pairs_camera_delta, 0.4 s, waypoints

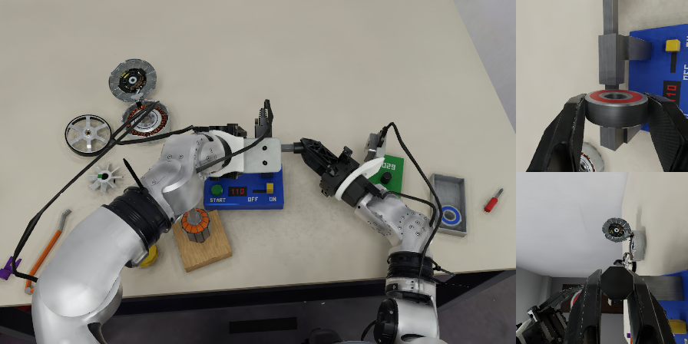R 80 -42 695, -68 -63 37, 2 49 87, 19. L -25 -35 653, 34 -8 94, 0 100 9, 42. Camera 687, 0 -50 -87

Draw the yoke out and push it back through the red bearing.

R: position x=+36 y=+1 z=+2 rotation rx=-0.5 ry=-0.3 rz=+0.8 grip=-4 | L: position x=+0 y=+0 z=+0 rotation rx=-0.1 ry=+0.0 rz=-0.1 grip=-42
